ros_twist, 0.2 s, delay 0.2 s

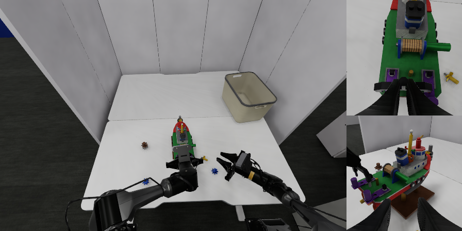R 274 -150 231, 65 72 -23, 74 -67 -1, 31. L 288 30 222, 70 3 -71, 7 -100 2, 9. Camera -45 70 929, 65 0 -76, -3 -100 -3

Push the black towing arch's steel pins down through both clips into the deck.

right_twist: {linear: {x: 0.000, y: 0.000, z: 0.000}, angular: {x: 0.00, y: 0.00, z: 0.00}}
right_gripper: {position: 0.032}
left_twist: {linear: {x: 0.000, y: 0.000, z: 0.003}, angular: {x: 0.01, y: -0.01, z: -0.01}}
left_gripper: {position: 0.000}
